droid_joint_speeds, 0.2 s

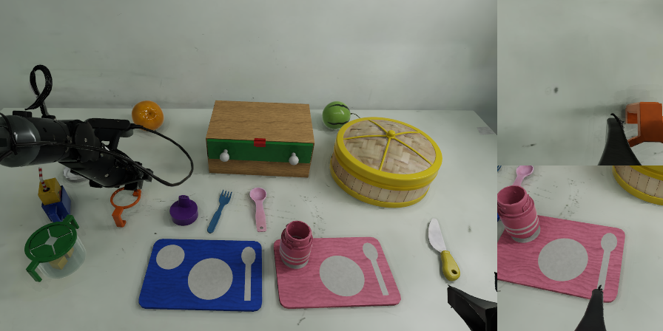R joints 13 24 -14 2 30 -2, 184 -251 169, 80 21 -57, 25 -97 -1, 60. L joints -4 113 -72 -5 23 6, 476 254 54, 49 -6 -87, -13 -99 0, 40. Camera 12 19 520, 74 -1 -67, -1 -100 1

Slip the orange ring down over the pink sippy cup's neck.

[0.00, 0.00, 0.00, 0.00, 0.00, 0.00, 0.40, 0.00, 0.23, -0.12, -0.03, -0.12, 0.03, 0.60]
